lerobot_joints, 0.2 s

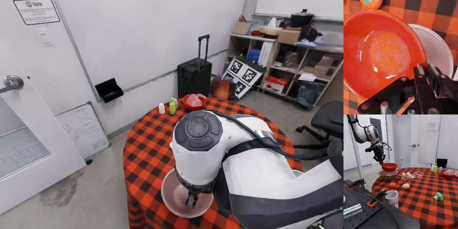R joints 32 27 -4 -124 -22 149 24, 498 247 177, 9 -18 -98, -40 89 -21, 7. Camera 366 445 674, 59 -51 -63, -69 -73 -5
{"j1.pos": 32.2, "j2.pos": 27.4, "j3.pos": -3.5, "j4.pos": -124.4, "j5.pos": -22.0, "j6.pos": 149.3, "j7.pos": 23.9, "grip.pos": 9}

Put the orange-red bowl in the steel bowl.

{"j1.pos": 34.1, "j2.pos": 32.9, "j3.pos": -2.3, "j4.pos": -116.7, "j5.pos": -23.2, "j6.pos": 146.8, "j7.pos": 22.4, "grip.pos": 0}
